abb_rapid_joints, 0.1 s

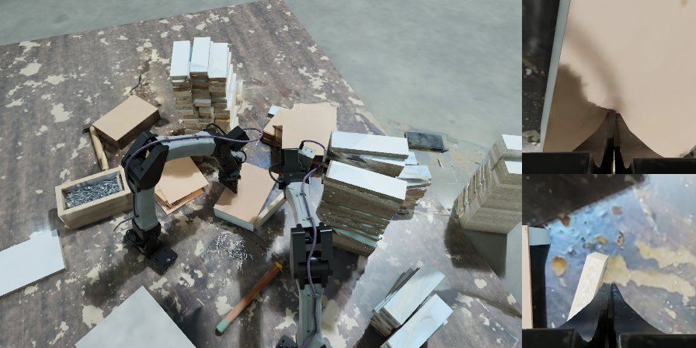R joints 40 126 106 -29 17 24, 450 22 107, 67 17 -73, 19 -98 -6, 0. L joints -12 103 73 -48 7 -43, 330 195 73, 18 -16 -97, 48 -85 23, 0. Camera -178 -267 1103, 48 33 -81, 58 -82 1
T_ROB_R: MoveAbsJ [40.2,126.0,105.9,-29.1,17.2,24.2], vmax, fine, tool0;
T_ROB_R: g_MoveTo 0.0;
T_ROB_L: MoveAbsJ [-12.0,103.3,72.9,-47.7,6.7,-42.7], vmax, fine, tool0;
T_ROB_L: g_MoveTo 0.0;

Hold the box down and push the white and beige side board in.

T_ROB_R: g_MoveTo 0.3;
